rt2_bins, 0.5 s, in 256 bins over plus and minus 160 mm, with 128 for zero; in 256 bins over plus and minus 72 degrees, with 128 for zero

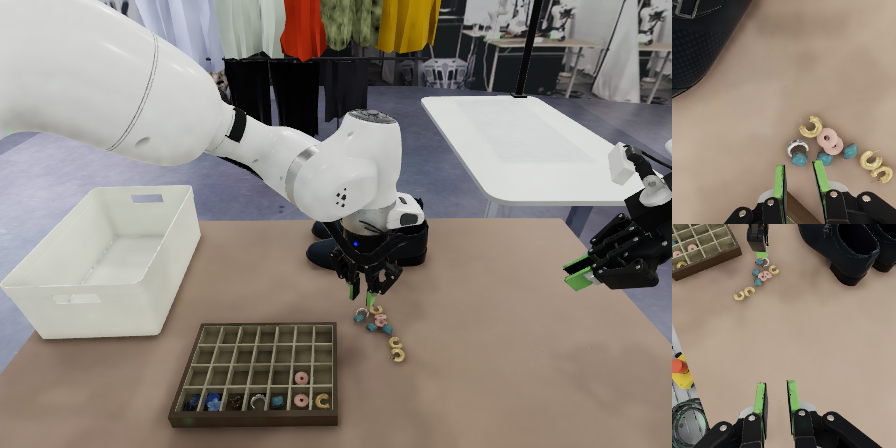R 310 -339 207, 22 53 -82, 92 -38 0, 22. L 419 -44 58, 0 0 -100, -51 -86 0, 30. Camera -95 4 577, 82 0 -57, 0 -100 0

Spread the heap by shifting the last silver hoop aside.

0 128 128 128 128 128 128 192 128 128 96 128 128 128 166
